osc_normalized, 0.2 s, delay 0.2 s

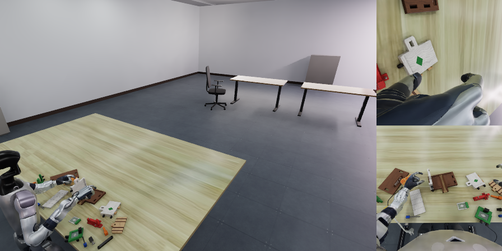R 287 -234 213, 65 13 -75, 75 -1 66, 50, tips -1 65 137, 1 129 134, -11 81 86, -26 81 86, -39 85 77. L 335 133 114, 25 -97 4, 97 25 4, 42, tips -1 70 136, -1 127 135, 12 82 88, 27 82 88, 40 86 79. Camera -206 -1270 1109, 76 50 -41, 55 -84 0

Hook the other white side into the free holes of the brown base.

[0.082, 0.037, -0.053, -0.159, 0.078, 0.007, -0.19, 0.000, 0.000, 0.000, 0.000, 0.000, 0.000, 0.000, 0.000, 0.000, 0.000, 0.000, 0.000, 0.000, 0.000, 0.000, -0.078, 0.111, 0.089, 0.136, -0.106, 0.041, -0.02, 0.000, 0.000, 0.000, 0.000, 0.000, 0.000, 0.000, 0.000, 0.000, 0.000, 0.000, 0.000, 0.000, 0.000, 0.000]
